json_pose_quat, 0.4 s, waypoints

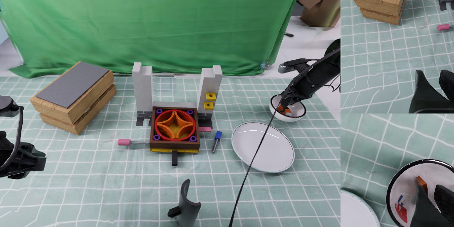R 509 -372 60, 25 10 -96, 36 -93 0, 20. L 207 278 184, 52 -6 -85, -12 -99 -1, 27. Camera 12 29 517, 69 -2 -73, 1 -100 3
{"right": {"position": [0.509, -0.372, 0.060], "rotation": [0.025, -0.974, -0.183, -0.132], "gripper": 0.020}, "left": {"position": [0.207, 0.278, 0.184], "rotation": [0.013, 0.960, -0.057, 0.274], "gripper": 0.027}}

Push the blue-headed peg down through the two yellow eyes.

{"right": {"position": [0.499, -0.368, 0.112], "rotation": [0.020, -0.970, -0.200, -0.135]}, "left": {"gripper": 0.026}}
